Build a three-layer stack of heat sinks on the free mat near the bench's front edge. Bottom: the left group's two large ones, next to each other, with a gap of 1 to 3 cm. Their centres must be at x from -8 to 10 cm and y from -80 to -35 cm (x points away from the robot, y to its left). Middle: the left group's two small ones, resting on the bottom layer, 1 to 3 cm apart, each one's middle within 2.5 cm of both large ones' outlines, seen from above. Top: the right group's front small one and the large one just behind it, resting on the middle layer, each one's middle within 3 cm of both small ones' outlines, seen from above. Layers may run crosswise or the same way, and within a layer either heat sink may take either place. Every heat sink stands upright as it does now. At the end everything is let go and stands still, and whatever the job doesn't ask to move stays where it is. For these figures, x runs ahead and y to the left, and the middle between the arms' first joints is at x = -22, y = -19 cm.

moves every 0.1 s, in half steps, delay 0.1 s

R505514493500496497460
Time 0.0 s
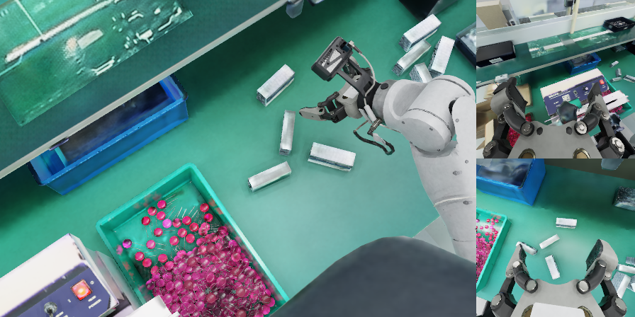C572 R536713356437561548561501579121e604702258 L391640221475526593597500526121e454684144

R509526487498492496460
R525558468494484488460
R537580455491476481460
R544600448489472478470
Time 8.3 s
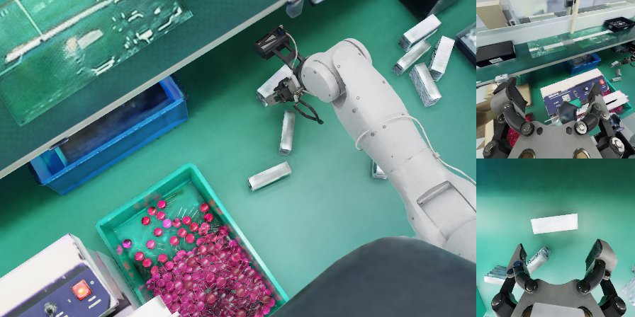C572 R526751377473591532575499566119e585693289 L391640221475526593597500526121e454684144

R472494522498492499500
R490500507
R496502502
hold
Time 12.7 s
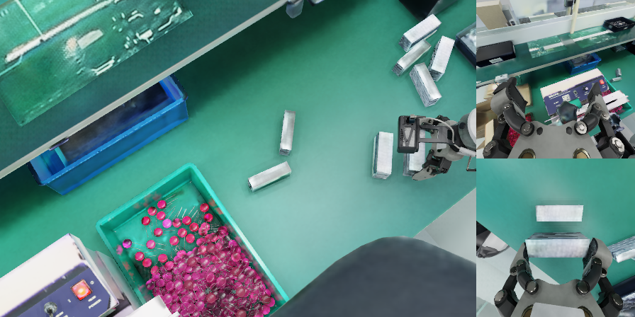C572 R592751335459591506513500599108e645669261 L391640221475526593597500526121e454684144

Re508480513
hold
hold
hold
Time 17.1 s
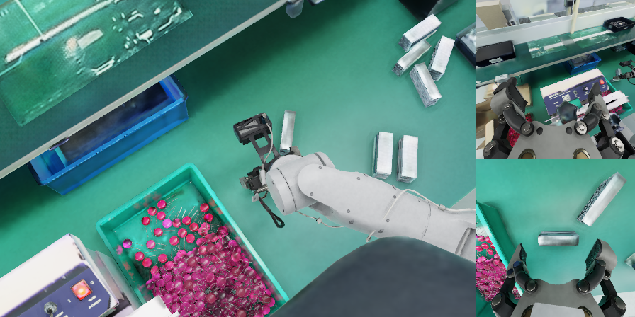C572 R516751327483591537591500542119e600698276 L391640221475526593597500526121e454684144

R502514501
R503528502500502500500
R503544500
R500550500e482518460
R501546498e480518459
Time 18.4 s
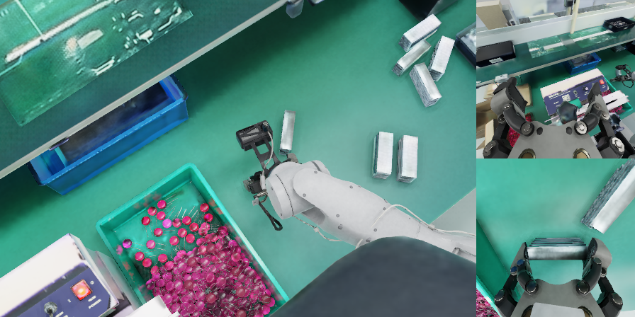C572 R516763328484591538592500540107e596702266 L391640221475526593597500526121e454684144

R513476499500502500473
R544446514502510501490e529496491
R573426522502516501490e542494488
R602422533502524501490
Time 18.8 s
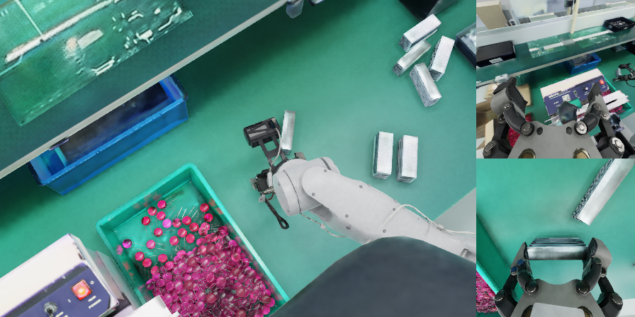C572 R522757328486592537593500536107e600701266 L391640221475526593597500526121e454684144

R621430534503528500490
R630454538503528500490
R629474535503528500490e555486460
R633490533501530498490e543490450
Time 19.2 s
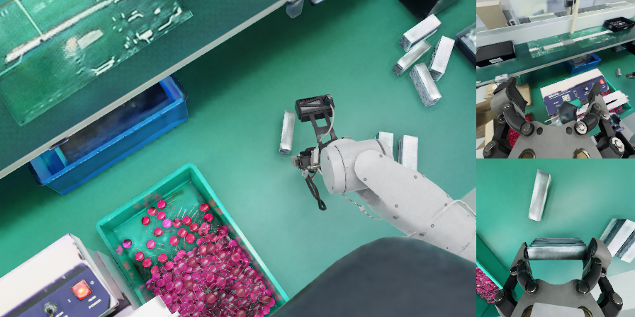C572 R545746334492592540598500519107e612698263 L391640221475526593597500526121e454684144

R631498529500530500490
R630502531500528500490
R630502531501528498490
R617504529501526498490
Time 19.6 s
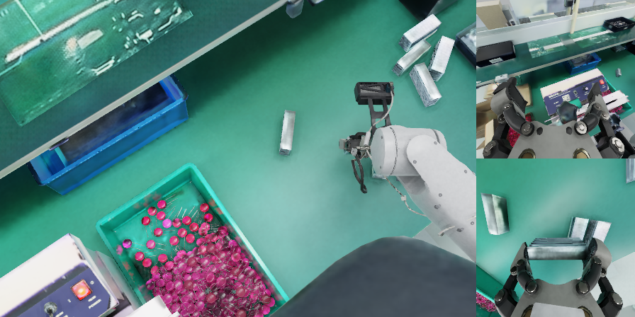C572 R571746341500592540600501499107e620696255 L391640221475526593597500526121e454684144

R601506523501522498490
R562506512500514500490
R534504507500508500490
R510500503
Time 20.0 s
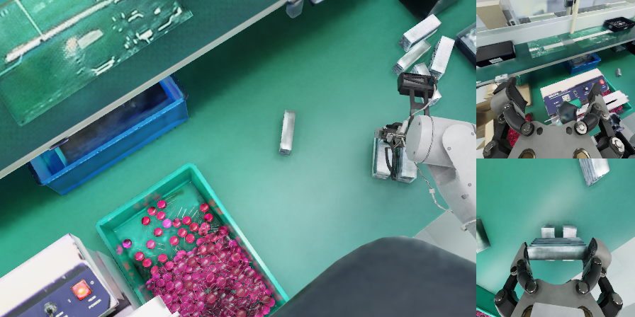C572 R587747344506591540599500486107e622694251 L391640221475526593597500526121e454684144

R503498502
hold
hold
R500508503
R500518503
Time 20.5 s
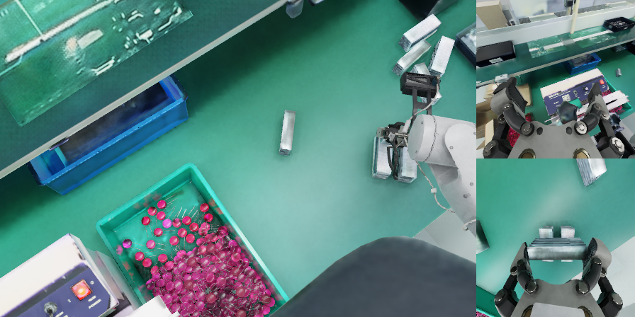C572 R588747345506591540599500485107e622694251 L391640221475526593597500526121e454684144

R499524502
R497524500
R496518502
R497510500
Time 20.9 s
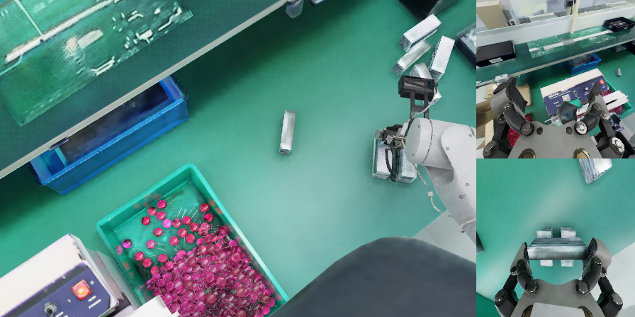C572 R588751345506591540599500485107e621695250 L391640221475526593597500526121e454684144

R499504502500500500514
R499500502500500500514
R498500503502500501512
R499498502
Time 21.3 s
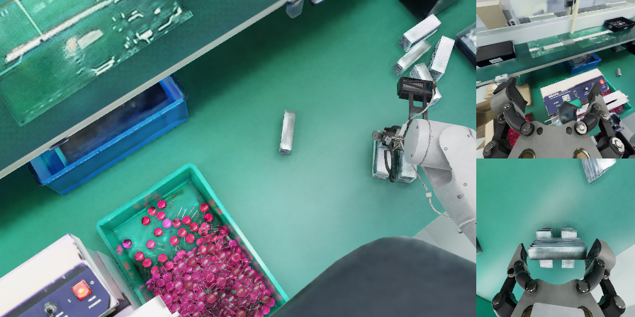C572 R588752345506591540599500485118e621695250 L391640221475526593597500526121e454684144

R499486502
R500472500
R495454504501496498500
R489444505501492498500
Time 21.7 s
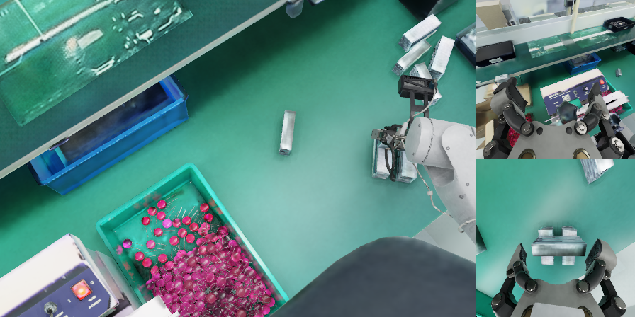C572 R588749344505592540599500485119e621695251 L391640221475526593597500526121e454684144

R461456510503472500500
R436472514503454500500
R409488514503436500500
R397492518503426500500e520474568
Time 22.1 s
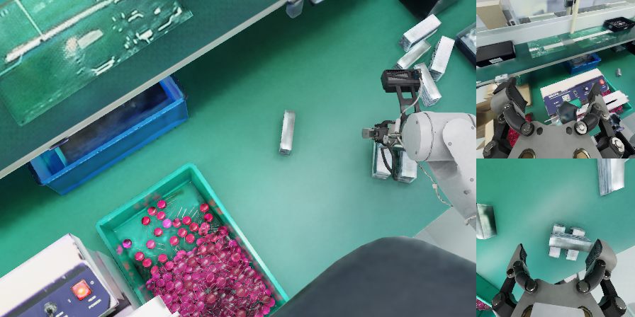C572 R578743345496592540599500510119e624693256 L391640221475526593597500526121e454684144

R392498517500424500500e516470582
R396496519502422497500
R393500520503424500500
R389506519503424500500
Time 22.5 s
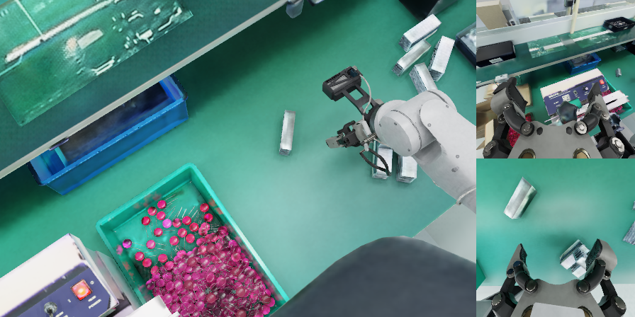C572 R556743347475592531579500561119e625689270 L391640221475526593597500526121e454684144

R390516520503424500500
R389522522502424501500e436488587
R405524521500436500500e431490574
R417522520500446500500
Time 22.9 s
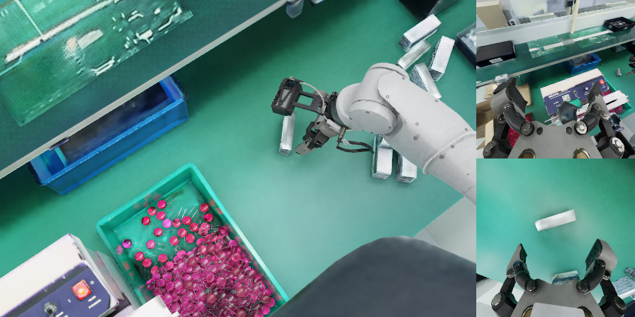C572 R534747349462592514535500594119e615687285 L391640221475526593597500526121e454684144

R442516513502468501500
R467510509500486503500
R487506501499494502500
R494502501
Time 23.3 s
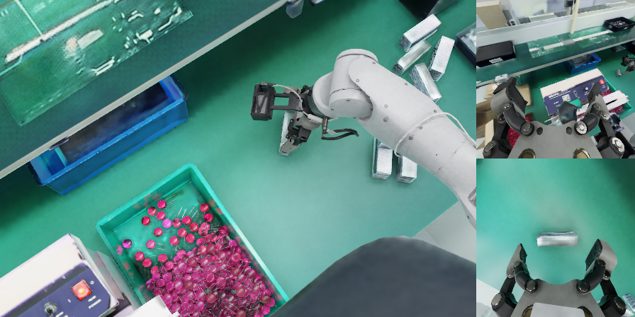C572 R525751351460591506515500599119e606687292 L391640221475526593597500526121e454684144

hold
hold
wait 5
R500514500
R500526500
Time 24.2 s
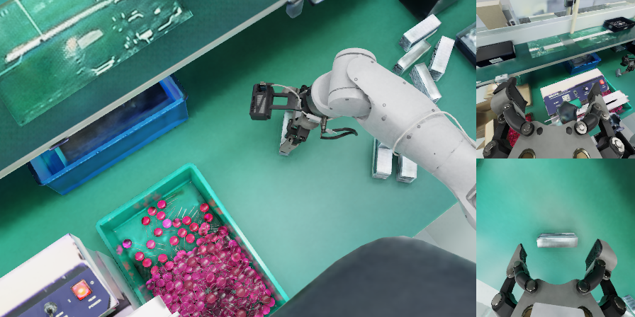C572 R524751352460591506514500599119e605687292 L391640221475526593597500526121e454684144

R500542497
R500548497
R501546496
R500536497
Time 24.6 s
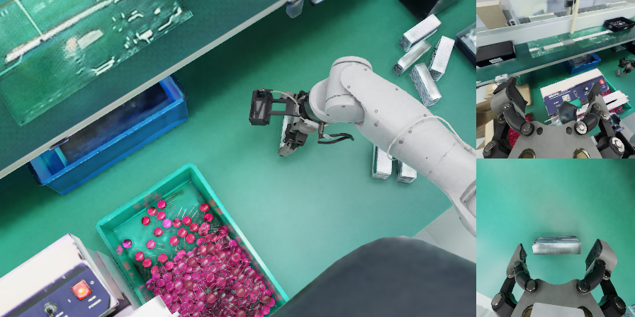C572 R524760352460591506514500599119e603688292 L391640221475526593597500526121e454684144

R498522499
R500512500
R500504500502500501460
R500502500502500501460
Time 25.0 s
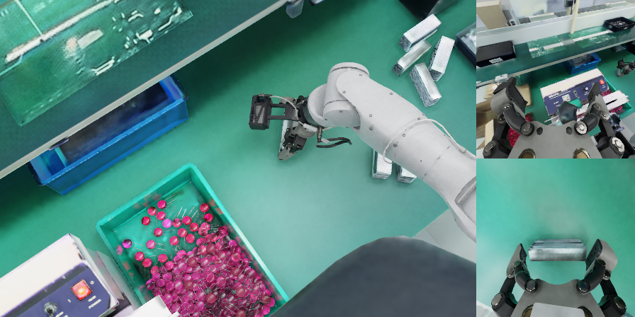C572 R524763351460591506514500599114e602689291 L391640221475526593597500526121e454684144

R500502500500500500472
R500502500500500500474
R507488497500506500474
R512476496501510498474
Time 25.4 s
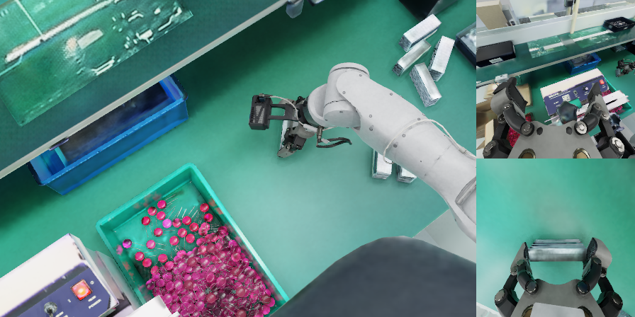C572 R524763351459591506515500599107e603689291 L391640221475526593597500526121e454684144

R540448492503528500490
R564426486502544501490
R595414476500560500490
R608412471501570498490
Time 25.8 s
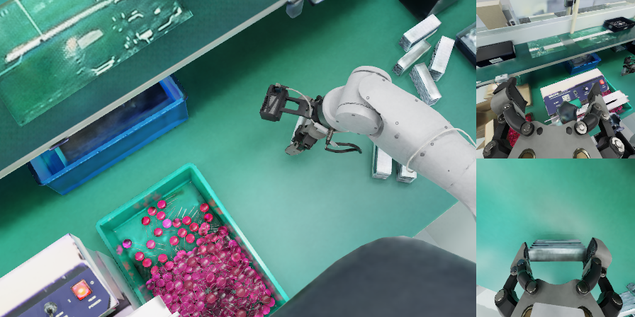C572 R533751349462591516540500592107e613688285 L391640221475526593597500526121e454684144

R614426468501574498490
R611440464502574501490
R614468463500574500490
R613488465500574500490e549484427
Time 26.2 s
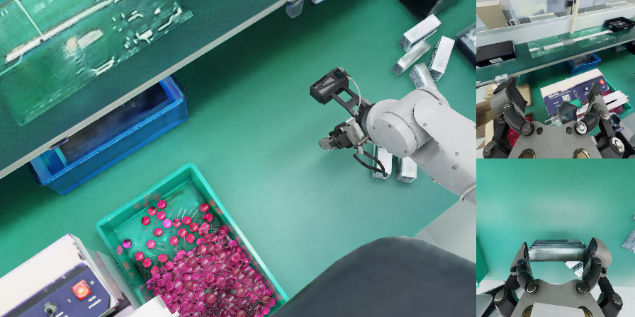C572 R555738344476591534582500558107e629685272 L391640221475526593597500526121e454684144

R610506462498574499490e536488428
R611512464500574497490
R595516466500566500490
R580516471499556502490
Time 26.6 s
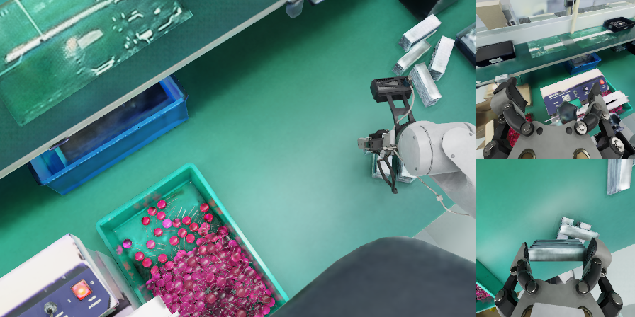C572 R577738338497591541600500508107e635684258 L391640221475526593597500526121e454684144

R549512483499534502490
R526508491500518500490e481518467
R511502498501506498490e483516478
hold
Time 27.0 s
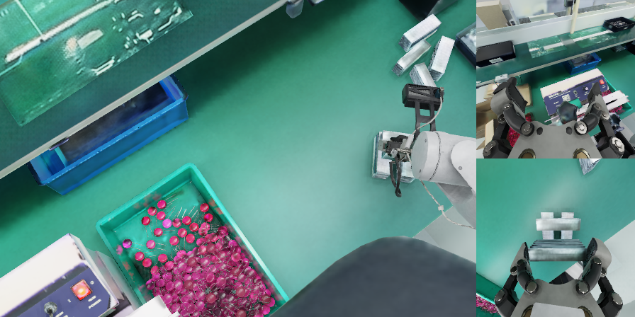C572 R586741335506591540599499486107e634686250 L391640221475526593597500526121e454684144

hold
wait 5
R500512500
R501524498
R502540494
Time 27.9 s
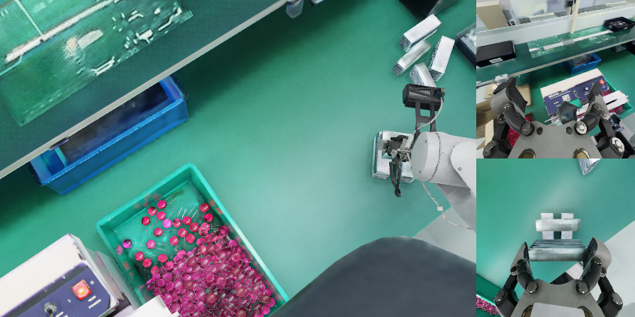C572 R587741335506591541599500486107e632687248 L391640221475526593597500526121e454684144

R502548494e463528466
R500546493e460530467
R497538493
R498522499
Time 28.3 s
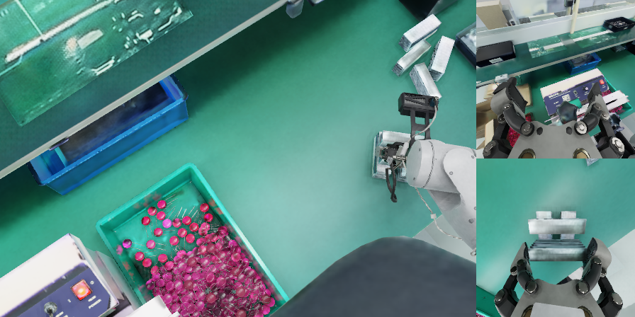C572 R587749335506591541599499486107e627691244 L391640221475526593597500526121e454684144

R498514499
R498508499499500502514e480512486
R500506497499500502514e479512485
R501504498499502502512
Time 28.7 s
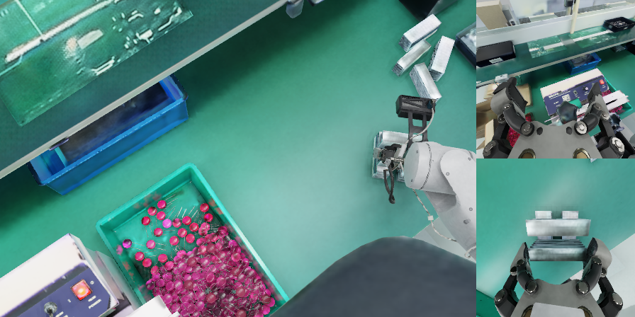C572 R587751335506591541599500486112e624693242 L391640221475526593597500526121e454684144

hold
R502490501
R503476502
R518454540e504500530
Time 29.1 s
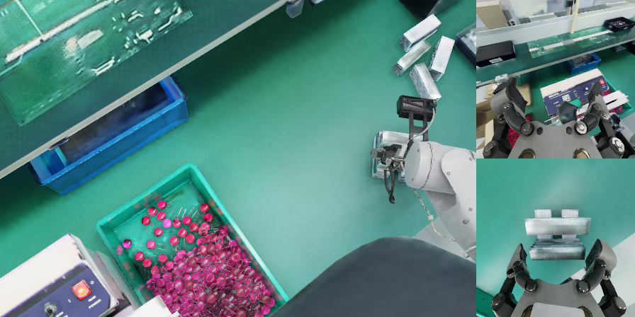C572 R587751334505592540599500486119e623693243 L391640221475526593597500526121e454684144

R535444571e507498556
R553454609507494500500
R560472626510488500500
R569488632513480499460
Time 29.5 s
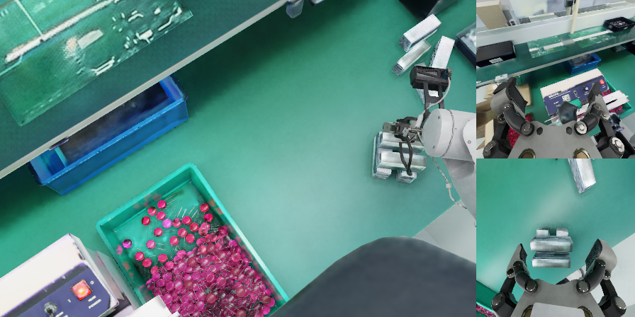C572 R593743349503591542600501490119e625693252 L391640221475526593597500526121e454684144

R567494631517472500460e519476567
R565504617517470500460e520474558
R561512607517470500460
R540520568517470500462
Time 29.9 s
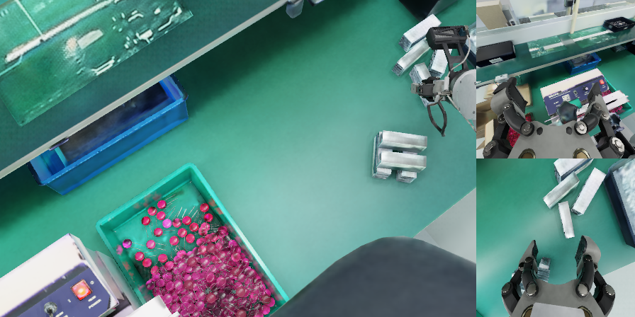C572 R604742374492585552599502512070e627689264 L391640221475526593597500526121e454684144

R522526531514470500476
R508528506509478501491
R510522500506490499500
R504512498
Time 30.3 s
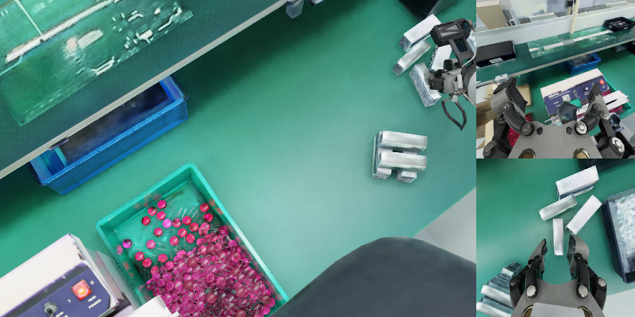C572 R608746381481580558595501530040e629687267 L391640221475526593597500526121e454684144

R502508497
R501504496
R501504496
hold
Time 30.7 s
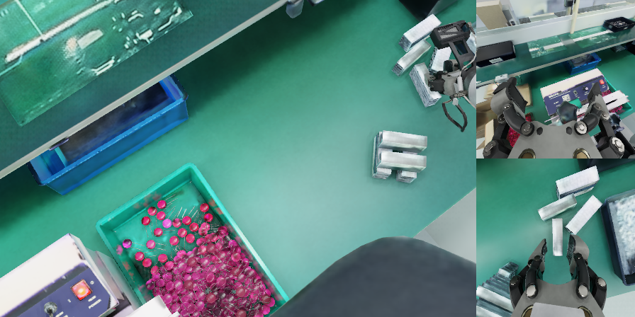C572 R608747380481579558595500531040e629687266 L391640221475526593597500526121e454684144

hold
hold
R500516500
R500530500
R501550498
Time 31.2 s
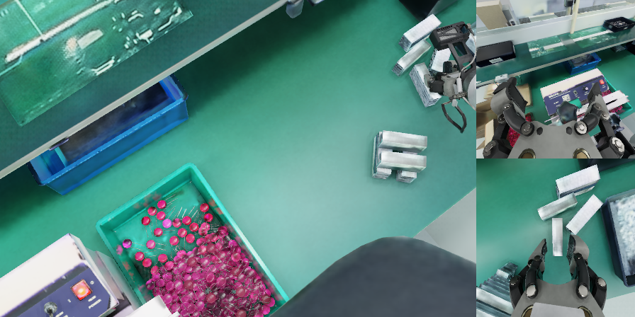C572 R608750380481579558595500531040e628688266 L391640221475526593597500526121e454684144

R501556498
R500552497
R500542497
R500526500
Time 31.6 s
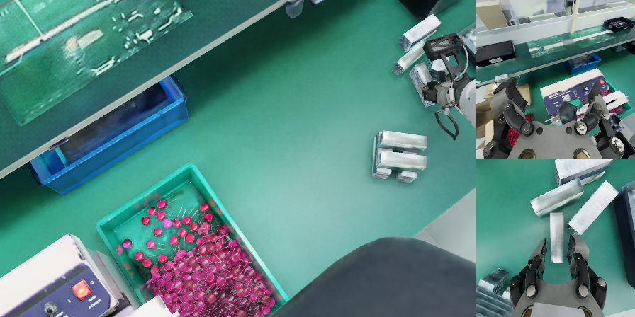C572 R609758380481579558595500531040e626689267 L391640221475526593597500526121e454684144

R500516500
R499506502497498500469
R500504500497498500469
R502500501500500500480
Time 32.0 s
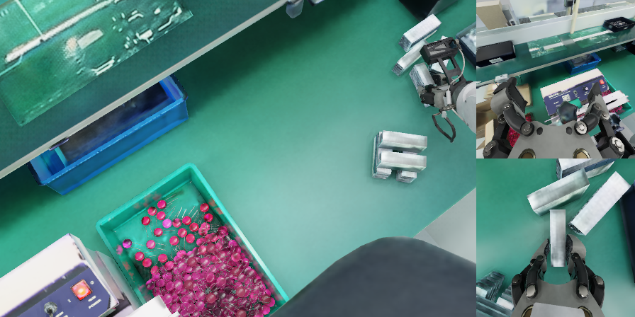C572 R608762380481580557595500532028e625689268 L391640221475526593597500526121e454684144

R502500501500500500484
R502488501500504500484
R500476500500508500484
R497446500502518501490
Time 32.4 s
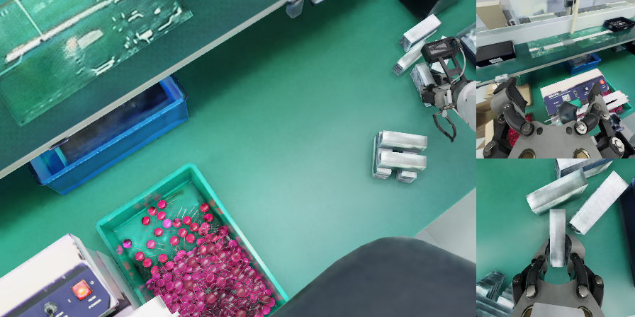C572 R609760380482580557595500530026e626689267 L391640221475526593597500526121e454684144

R496426495500526500490
R473408466502528501490
R452404439503530500490
R433416408502530501490
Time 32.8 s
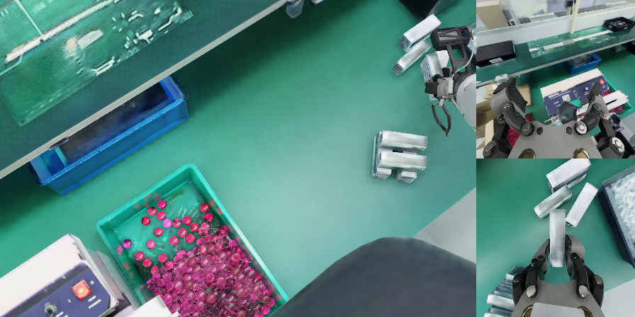C572 R607746376494580559599499511026e626690261 L391640221475526593597500526121e454684144

R422424396503528502490
R416454387500524503490
R414478386500520503490e474518433
R418498388499510502490e468516428
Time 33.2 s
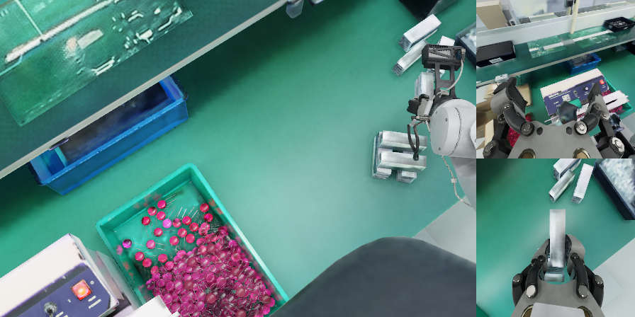C572 R594733356507579560599499489026e624693248 L391640221475526593597500526121e454684144

R418506391
R442510422
R465508453e466510454
R488504482e469510471
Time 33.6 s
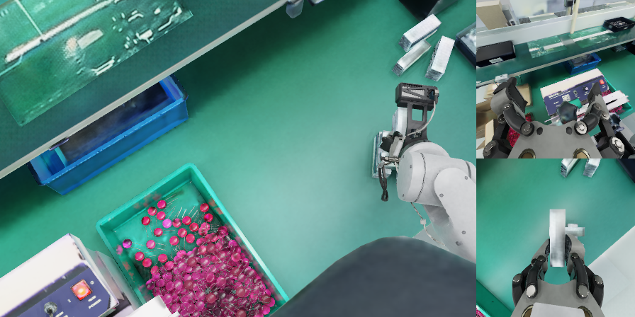C572 R581733338509579560599498487026e619695237 L391640221475526593597500526121e454684144

R491502491
hold
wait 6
R501512498502502501490
R501522498
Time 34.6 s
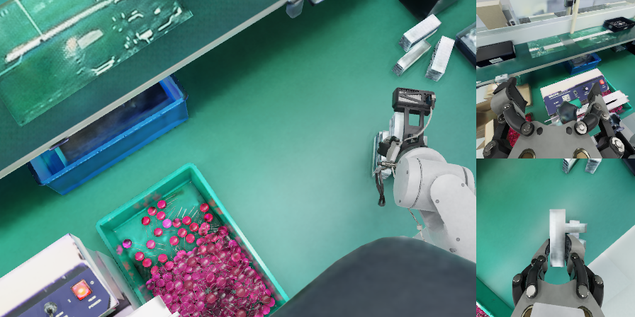C572 R580734337508580560599500487026e616696234 L391640221475526593597500526121e454684144

R502534494
R501536496e466510476
R501528496e463510476
R501518496
